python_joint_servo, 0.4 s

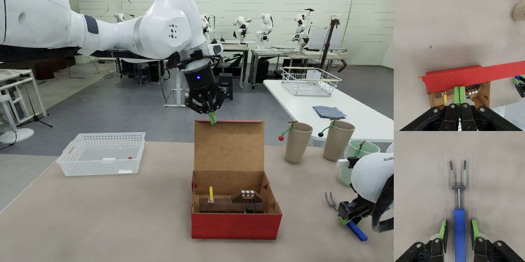R joints -5 -28 -3 -171 7 156 -24, 364 -450 18, 25 6 -97, 20 -98 -1, 36. L joints -16 9 -24 -94 -8 118 -38, 504 -43 264, 9 -31 -95, 3 -95 31, 1. Camera -99 -21 540, 88 4 -47, 5 -100 1
right.servo_j([-0.079, -0.483, -0.050, -2.985, 0.128, 2.721, -0.427])
right.gripper.move(0.036)
left.servo_j([-0.278, 0.161, -0.427, -1.648, -0.139, 2.061, -0.669])
left.gripper.move(0.001)

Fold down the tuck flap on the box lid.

right.servo_j([-0.076, -0.479, -0.054, -2.983, 0.133, 2.724, -0.435])
left.servo_j([-0.283, 0.142, -0.423, -1.629, -0.131, 2.043, -0.684])
left.gripper.move(0.000)
